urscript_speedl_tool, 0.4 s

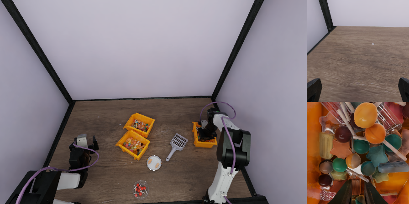R 328 849 438, -9 100 -1, 99 9 12, 13. L -382 775 395, -26 23 94, 97 5 25, 87. Camera 873, 1 75 66, 100 -1 0

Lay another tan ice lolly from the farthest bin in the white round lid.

speedl(in_tool([-0.001, 0.020, -0.002, -0.01, 0.00, -0.01]), a=5) # right
rq_move(218) # right
speedl(in_tool([0.000, 0.000, 0.000, 0.00, 0.00, 0.00]), a=5) # left
rq_move(0) # left
